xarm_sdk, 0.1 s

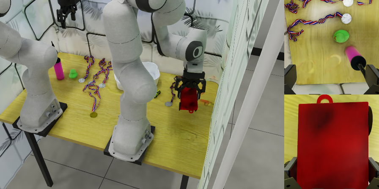R 223 -426 102, -29 -5 -95, -24 97 2, 77. L 329 231 315, -2 2 -100, -100 1 2, 85. Camera -766 -518 1025, 69 23 -68, 32 -95 1
right.set_servo_cartesian([223.2, -425.9, 101.8, 178.9, -17.3, -165.6])
right.set_gripper_position(766)
left.set_servo_cartesian([329.1, 231.1, 315.2, 178.7, 1.2, -90.5])
left.set_gripper_position(849)

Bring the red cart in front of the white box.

right.set_servo_cartesian([230.5, -386.6, 119.1, 180.1, -17.0, -161.3])
right.set_gripper_position(367)
